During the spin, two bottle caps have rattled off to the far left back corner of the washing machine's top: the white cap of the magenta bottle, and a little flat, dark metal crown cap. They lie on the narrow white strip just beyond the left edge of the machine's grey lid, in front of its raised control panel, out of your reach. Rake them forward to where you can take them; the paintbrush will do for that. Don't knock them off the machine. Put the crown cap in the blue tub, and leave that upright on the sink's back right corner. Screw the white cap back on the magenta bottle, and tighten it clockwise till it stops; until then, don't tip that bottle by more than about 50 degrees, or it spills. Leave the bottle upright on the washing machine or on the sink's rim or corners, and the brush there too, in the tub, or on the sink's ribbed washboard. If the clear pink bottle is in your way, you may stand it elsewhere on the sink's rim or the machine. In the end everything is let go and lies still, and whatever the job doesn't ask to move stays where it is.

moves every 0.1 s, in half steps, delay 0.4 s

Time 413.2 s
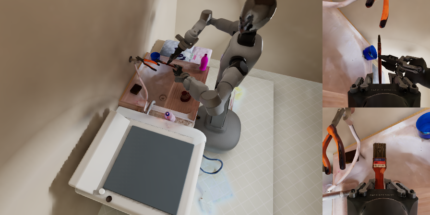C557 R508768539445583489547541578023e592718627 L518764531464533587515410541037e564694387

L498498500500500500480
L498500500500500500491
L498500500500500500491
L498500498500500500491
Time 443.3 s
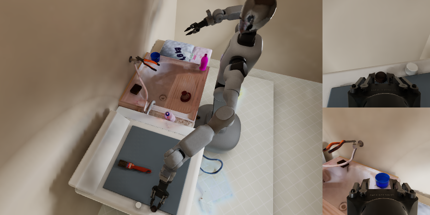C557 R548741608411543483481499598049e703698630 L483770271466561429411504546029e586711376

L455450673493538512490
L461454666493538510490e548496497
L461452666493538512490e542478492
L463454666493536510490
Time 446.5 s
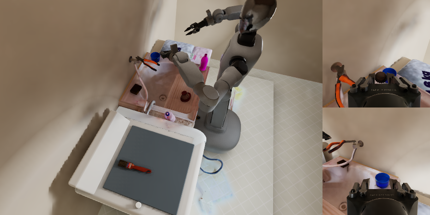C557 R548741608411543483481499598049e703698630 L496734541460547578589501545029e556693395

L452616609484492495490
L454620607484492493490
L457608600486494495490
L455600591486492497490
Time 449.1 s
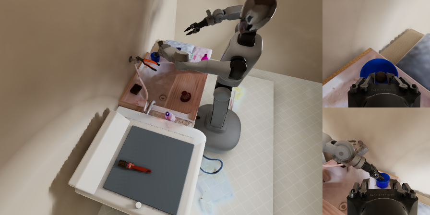C557 R548741608411543483481499598049e703698630 L480800606468572562589501546029e529705479

L498498500500500500505
hold
hold
hold
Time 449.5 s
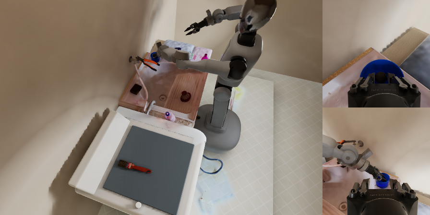C557 R548741608411543483481499598049e703698630 L477804609467571562589501546034e531708485

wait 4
L504488492
L507476484
L520438459
L535410438
L544388422506504504500
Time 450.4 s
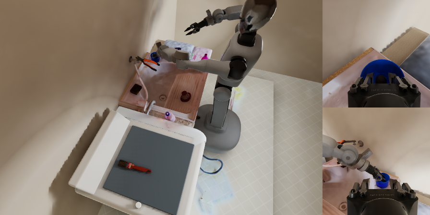C557 R548741608411543483481499598049e703698630 L477804608467572562589501546037e530706482

L555384411512506503500
L557386401516508505500
L557388401518508507500
L557390399516508507500
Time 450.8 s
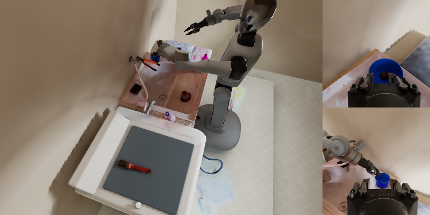C557 R548741608411543483481499598049e703698630 L480787595466570563588502547037e528696466

L553390399516508507500
L547390397518506507500
L542396390518502507500
L530406382517498509500
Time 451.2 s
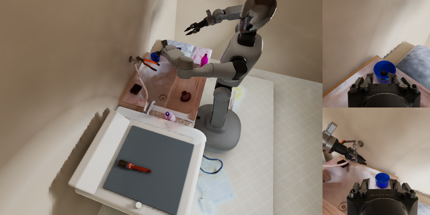C557 R548741608411543483481499598049e703698630 L487765576464561571590501544037e532685438

L519412375517494509500
L499428366515484509500
L483442363513478509500
L468462359511472509500
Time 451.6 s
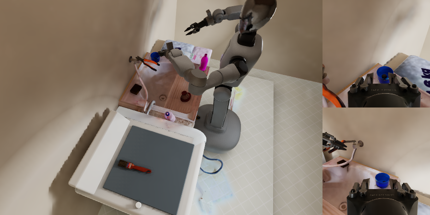C557 R548741608411543483481499598049e703698630 L493742552462549578590501543037e547684407

L454472358510468507500
L446484361508466508500
L438486359509462510500
L438492357508462508500
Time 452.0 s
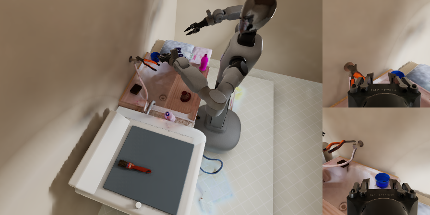C557 R548741608411543483481499598049e703698630 L490728523448538576583503555037e570696383

L436494357506462508500
L436498351506460506500
L442500349506460506500
L448502345504458506500
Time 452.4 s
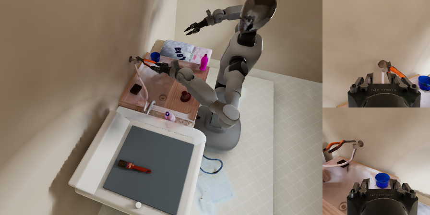C557 R548741608411543483481499598049e703698630 L476725489425529560563503577037e591713374

L454506344504460504500
L464510344506462504500e540534504
L469514337504460502500e538532504
L479516339504460502500
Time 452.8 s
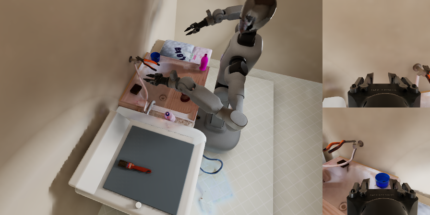C557 R548741608411543483481499598049e703698630 L463725457410524536538503593037e603722373

L487514340504462502500
L497520338504462500500
L503520336502464498500
L511524337502464498506
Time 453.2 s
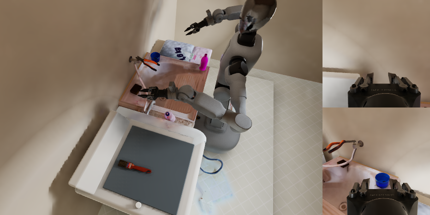C557 R548741608411543483481499598049e703698630 L457727428403522513514500599037e610727373

L519528337504464496506e528500500
L525532340504466494506e526496501
L529532338502466494500
L533536338502466494500
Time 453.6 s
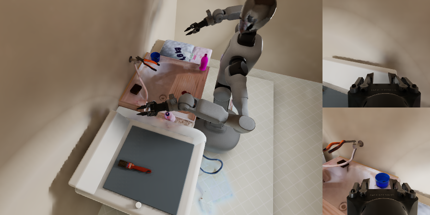C557 R548741608411543483481499598049e703698630 L457732390404522484484499599038e617731375

L533536338502466494500
L533536336502466494505
L533536336502466496505
L527538338502466496505
